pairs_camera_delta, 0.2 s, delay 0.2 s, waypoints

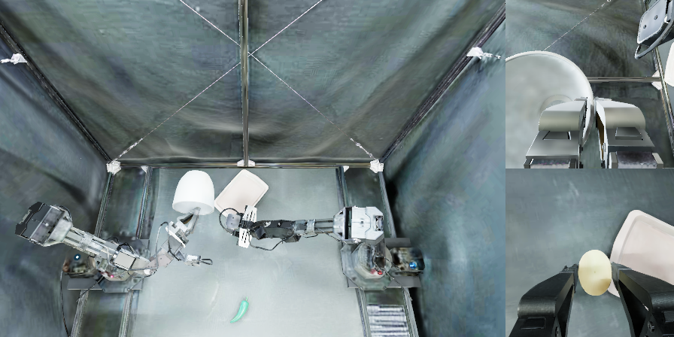R -80 221 1219, -65 6 75, 23 -93 28, 32. L -177 134 994, 62 -69 37, -2 46 89, 5. Camera 1251, 2 -46 -89

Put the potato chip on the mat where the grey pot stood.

R: position x=-61 y=+8 z=-8 rotation rx=-4.0 ry=+2.3 rz=+8.5 grip=-5 | L: position x=-4 y=-2 z=+7 rotation rx=+0.8 ry=-0.7 rz=-0.7 grip=-5
